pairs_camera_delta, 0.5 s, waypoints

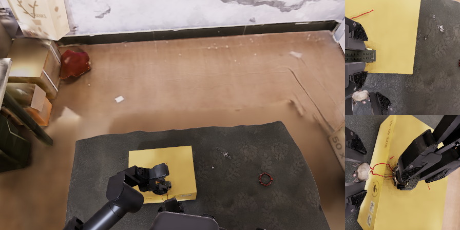R -16 404 1193, -20 -15 97, 95 -27 16, 35. L -38 305 1201, 49 32 81, 20 86 -47, 21. Camera 1379, 0 -48 -88

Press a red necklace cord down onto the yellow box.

R: position x=+0 y=+6 z=+10 rotation rx=+10.6 ry=-3.4 rz=+1.9 grip=-6 | L: position x=-1 y=+4 z=+6 rotation rx=-0.3 ry=+0.0 rz=+0.0 grip=-10
